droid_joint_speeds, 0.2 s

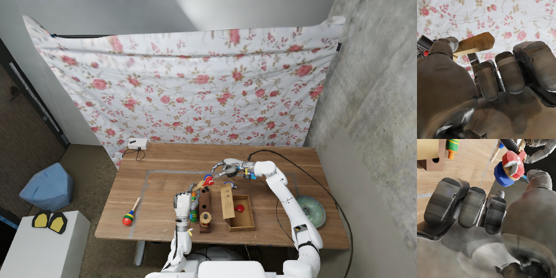R joints -20 -36 -24 -105 19 -38 49, 535 23 334, -47 79 -40, -82 -24 51, 49, tips -63 -133 236, -59 -191 236, -29 -144 135, -8 -146 131, 11 -151 124. L joints 80 29 23 -128 59 23 38, 484 117 287, 86 -32 -39, 50 52 69, 17, tips -64 153 221, -66 180 222, -32 151 125, -12 153 123, 9 160 116. Camera -103 62 1332, 67 0 -75, 0 -100 0

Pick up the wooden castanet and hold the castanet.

[-0.52, 0.12, 0.25, -0.01, 0.18, 0.28, -0.28, 0.31, -0.017, 0.035, 0.001, -0.018, -0.046, 0.001, 0.000, 0.000, 0.000, 0.000, 0.000, 0.000, 0.000, 0.000, 0.000, 0.00, 0.00, 0.00, 0.00, 0.00, 0.00, 0.00, 1.00, 0.000, 0.000, 0.000, 0.000, 0.000, 0.000, 0.000, 0.000, 0.000, 0.000, 0.000, 0.000, 0.000, 0.000, 0.000]
